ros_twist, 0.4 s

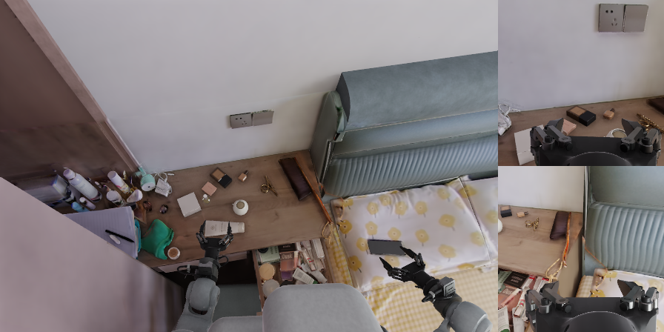R 291 -452 199, 74 32 -59, 39 -92 -1, 89. L 429 171 195, 94 -9 -33, -9 -100 2, 89. Camera 63 53 1361, 46 -1 -89, -3 -100 -1

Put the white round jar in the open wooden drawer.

right_twist: {linear: {x: 0.000, y: 0.000, z: 0.000}, angular: {x: 0.00, y: 0.00, z: 0.00}}
right_gripper: {position: 0.089}
left_twist: {linear: {x: 0.054, y: -0.088, z: -0.076}, angular: {x: -0.03, y: 0.47, z: 0.27}}
left_gripper: {position: 0.089}
